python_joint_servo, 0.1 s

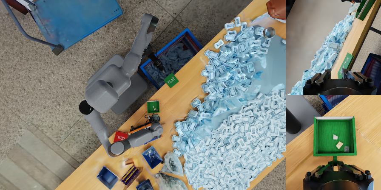R joints -138 -80 89 84 36 -6 -59, 402 78 23, -20 16 -97, 63 78 0, 9. L joints -38 24 158 -106 26 -10 -82, 193 400 39, 100 -7 0, -3 -45 -89, 25. Camera 153 167 2011, 3 -2 -100, 69 72 1
right.servo_j([-2.415, -1.388, 1.549, 1.475, 0.634, -0.113, -1.038])
right.gripper.move(0.009)
left.servo_j([-0.665, 0.423, 2.761, -1.847, 0.453, -0.182, -1.432])
left.gripper.move(0.025)

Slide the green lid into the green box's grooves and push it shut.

right.gripper.move(0.000)
left.servo_j([-0.755, 0.564, 2.713, -1.802, 0.585, -0.023, -1.289])
left.gripper.move(0.026)
